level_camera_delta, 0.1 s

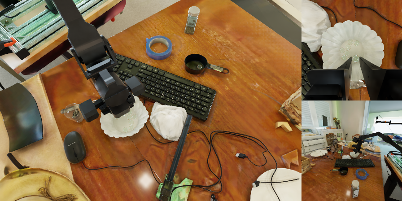R -107 561 241, 13 97 -22, -85 0 -53, 14. Camera 621, -1 89 45, 100 1 0

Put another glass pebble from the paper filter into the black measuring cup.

R501485501499500500495
